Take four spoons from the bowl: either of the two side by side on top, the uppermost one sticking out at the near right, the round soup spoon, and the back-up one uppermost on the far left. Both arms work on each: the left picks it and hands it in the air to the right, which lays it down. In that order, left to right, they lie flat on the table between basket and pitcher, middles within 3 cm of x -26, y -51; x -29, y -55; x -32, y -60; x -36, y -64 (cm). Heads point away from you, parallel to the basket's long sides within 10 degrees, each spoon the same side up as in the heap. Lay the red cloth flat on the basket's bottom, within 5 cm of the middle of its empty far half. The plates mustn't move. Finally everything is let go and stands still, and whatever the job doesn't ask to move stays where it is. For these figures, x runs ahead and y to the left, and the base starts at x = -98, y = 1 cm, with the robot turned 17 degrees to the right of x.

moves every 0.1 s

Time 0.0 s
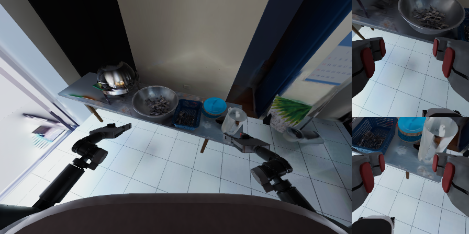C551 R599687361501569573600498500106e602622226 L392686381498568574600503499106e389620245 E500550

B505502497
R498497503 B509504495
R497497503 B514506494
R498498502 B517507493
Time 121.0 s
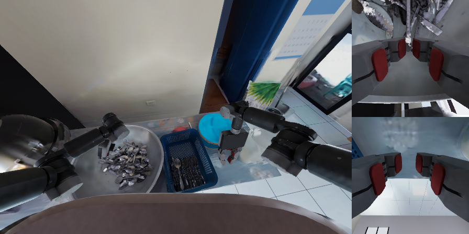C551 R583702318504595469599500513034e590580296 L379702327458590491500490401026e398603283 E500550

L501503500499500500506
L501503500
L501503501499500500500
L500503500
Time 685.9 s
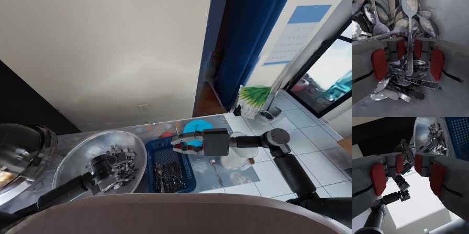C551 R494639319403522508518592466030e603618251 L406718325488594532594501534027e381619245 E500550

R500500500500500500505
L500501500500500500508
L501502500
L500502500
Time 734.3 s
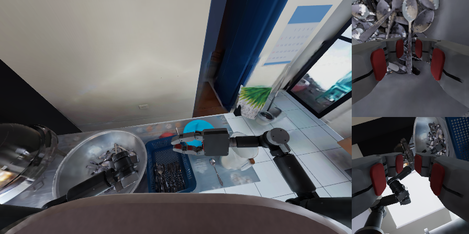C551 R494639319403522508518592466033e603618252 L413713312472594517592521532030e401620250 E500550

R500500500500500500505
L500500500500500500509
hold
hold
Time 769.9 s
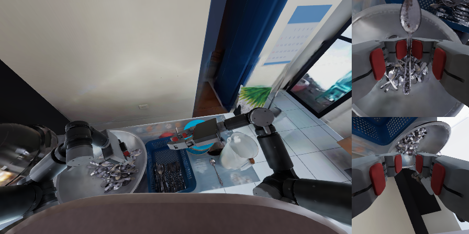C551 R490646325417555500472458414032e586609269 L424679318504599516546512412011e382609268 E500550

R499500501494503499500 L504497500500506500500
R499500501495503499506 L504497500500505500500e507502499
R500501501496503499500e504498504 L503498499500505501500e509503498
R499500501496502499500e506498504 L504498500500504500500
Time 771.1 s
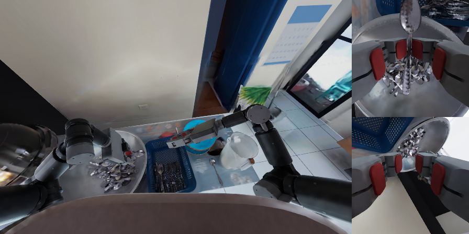C551 R490647326419559499462446425035e587607272 L428677318507599516530513405011e386610269 E500550

L502499500500503501500
R500500501498501499500 L502498500500503500500e507502499
R500500500497502499500 L503498500500503500500e508503497
R499499500497502500505 L503499500500502500500
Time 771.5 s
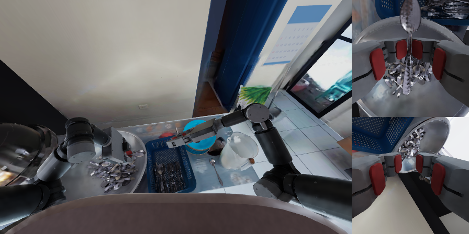C551 R490648326420559499460444427036e587607273 L429676318507599516526513404011e388611269 E500550

L502499500500503500500
hold
R500500500499501500505
hold
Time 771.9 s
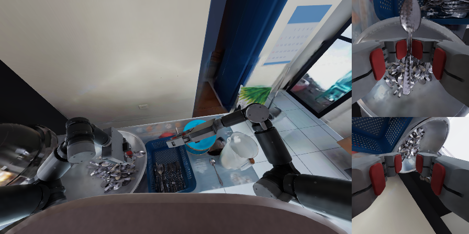C551 R489648326420559499459443428036e587606273 L429676318507599515524513404011e388610269 E500550

hold
hold
hold
hold
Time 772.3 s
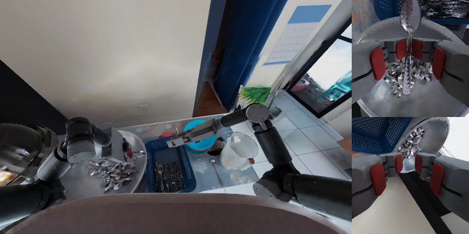C551 R489648326420559499459443429032e586606272 L429676318507599515524513404011e388610269 E500550

R500501501494504498500 L506496499501508501500
R499502502487509496505 L511494499501516501500
R498500502492506497500 L506496499501510501500
R498501502492506497500 L506496500502510501500
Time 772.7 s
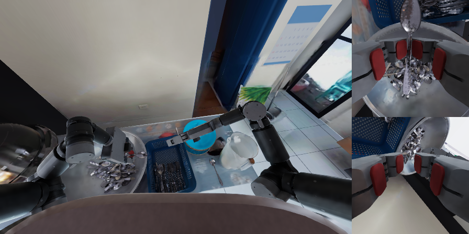C551 R489648327422563498450436441033e584605274 L432674318508598515507515401011e388609271 E500550

R499502502487509496506 L512496499502515501500e506501500
R499500501492506498500e503496506 L507497499501510501500e510503498
R498500502492506498500e505496505 L509497499502510501500
R500504502488509496505 L512496498504515501500
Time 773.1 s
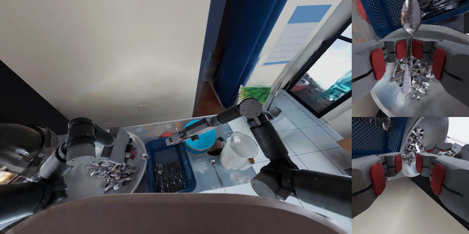C551 R489649327425566497441430459036e583602277 L436673317509598517488518402011e390609271 E500550

R499501502493506498500 L508497498502510500500
R498501501492506498500 L507498499502510501500
R499502502487509496500 L511496500504516502500e510503497
R499500502492506497500e503492509 L508497499502511501500e514506494
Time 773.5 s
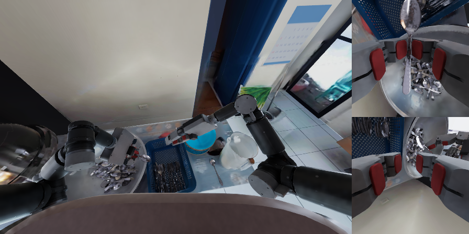C551 R488650328427568495435428475037e581599279 L439672317511598519470522407011e391609271 E500550

Re510498505 L509497499502509500500
L512496498503515501500
R500500500500500500505 L508498499502510501500
L508498500502510501500e510504495
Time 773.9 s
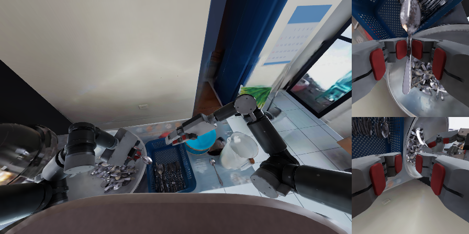C551 R488650328428569495434429477035e583599280 L443671316513597520457523413011e392610271 E500550

L511496498503515501500e512505494
R500500500500500500507e508499503 L509497497502510500500
Re509499503 L508497499502510501500
L512496499503515501500e508501498
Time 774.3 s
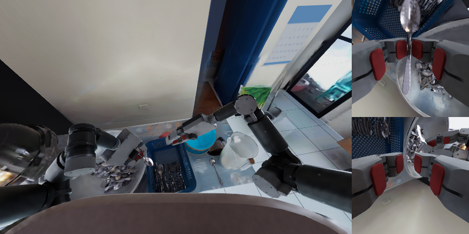C551 R488650328428569495434429477029e585599281 L447670316515597521441526423011e395611270 E500550

R500500500500500500506 L508498500502510501500e512504494
L509499498502510500500
L512497498504515500500
L508498499502510500500
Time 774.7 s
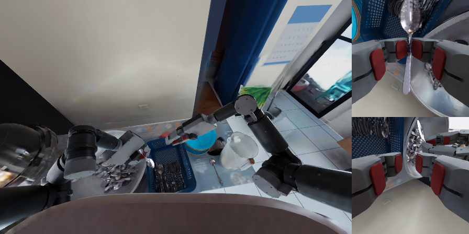C551 R488651328428569495434429477035e585599281 L451669316519596522427528438011e397611269 E500550

L507500499502510500500e508505492
L512500499504515499500e507507488
Re506499502 L510501497502509498500
Re506498503 L509500499502509498500
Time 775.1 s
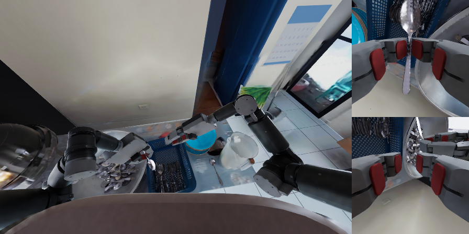C551 R488650328427569495434429477036e586599281 L456669315524595522417532454011e398613266 E500550

L512501499503514498500e499503494
L507501499502511499500e506504492
R500499500500500500505 L509501498502510499500
L513500498503514498500
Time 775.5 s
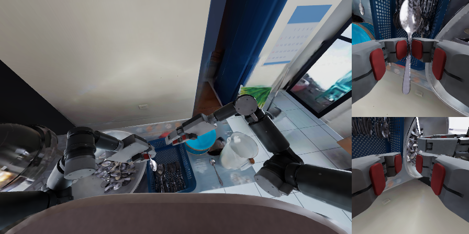C551 R488650328428569495434429477033e587598281 L461669315531593521411536472011e398614264 E500550

L508501498502510499500
L506501500502509499500e503503494
L510501499503512498500e504504493
L510500498502510498500
